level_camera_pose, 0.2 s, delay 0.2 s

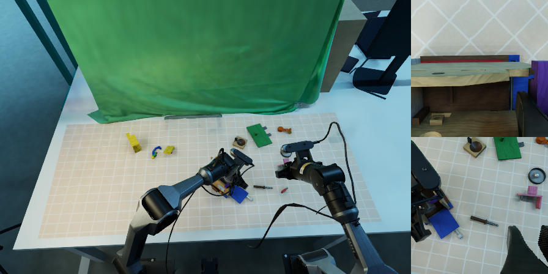R 264 760 389, -12 82 56, 97 -1 22, 23. L 93 937 424, 18 96 20, 74 0 -67, 9. Camera 1027, -2 83 56, 100 2 0
R566690347488582556597499522023 L523734356518596520574500433009

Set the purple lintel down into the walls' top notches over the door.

L523736356517597520575501434000
